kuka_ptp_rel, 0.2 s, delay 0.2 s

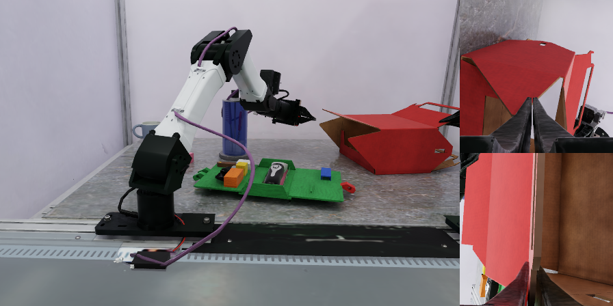R joints -37 108 64 -9 -73 19, 388 -385 140, 70 67 -22, 7 -38 -92, 2. L joints -25 139 99 22 22 -82, 550 -57 115, 64 -71 -28, 18 -22 96, 0. Camera -551 157 300, 96 4 -26, 4 -100 0

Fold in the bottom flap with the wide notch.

R: GRIP(0.0)
L: PTP_REL {A1 -0.97, A2 0.69, A3 0.60, A4 -0.05, A5 -0.74, A6 -0.35}
